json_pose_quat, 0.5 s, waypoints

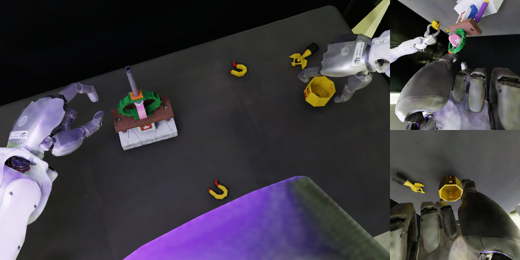R 455 -411 58, -1 0 -100, -89 -46 1, 72, tips -39 -54 204, -36 -138 202, -14 -76 99, 6 -79 90, 22 -88 79. L 530 92 188, 21 -77 -60, 96 5 27, 21, tips -43 81 195, -39 108 194, -18 73 100, 1 74 93, 22 80 85. Camera 187 29 789, 35 -14 -93, -37 -93 0
{"right": {"position": [0.455, -0.411, 0.058], "rotation": [0.003, 0.853, -0.522, -0.001], "gripper": 0.072, "thumb": [-0.039, -0.054, 0.204], "index": [-0.036, -0.138, 0.202], "middle": [-0.014, -0.076, 0.099], "ring": [0.006, -0.079, 0.090], "little": [0.022, -0.088, 0.079]}, "left": {"position": [0.530, 0.092, 0.188], "rotation": [0.396, 0.656, 0.608, -0.208], "gripper": 0.021, "thumb": [-0.043, 0.081, 0.195], "index": [-0.039, 0.108, 0.194], "middle": [-0.018, 0.073, 0.100], "ring": [0.001, 0.074, 0.093], "little": [0.022, 0.080, 0.085]}}

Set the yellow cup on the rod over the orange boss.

{"right": {"position": [0.455, -0.410, 0.048], "rotation": [0.002, 0.853, -0.522, -0.001], "gripper": 0.075, "index": [-0.036, -0.137, 0.202]}, "left": {"position": [0.530, 0.092, 0.187], "gripper": 0.024, "thumb": [-0.043, 0.082, 0.194], "index": [-0.039, 0.108, 0.193]}}
